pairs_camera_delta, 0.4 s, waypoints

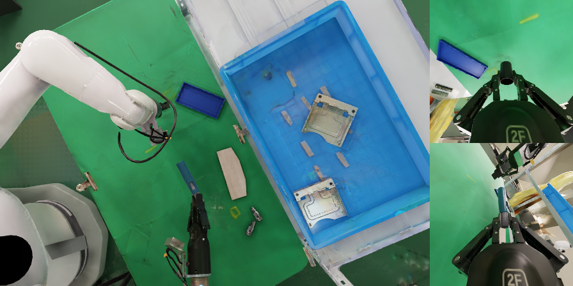R -58 181 1130, -5 -95 31, 52 -29 -80, 20. L -204 -115 1172, -5 -9 99, -97 26 -2, 33. Camera 1256, 0 -6 -100

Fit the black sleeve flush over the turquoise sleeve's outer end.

R: position x=+0 y=+0 z=+0 rotation rx=+0.1 ry=+0.0 rz=-0.1 grip=-20 | L: position x=+14 y=+28 z=-22 rotation rx=-16.0 ry=+7.0 rz=-2.4 grip=-33
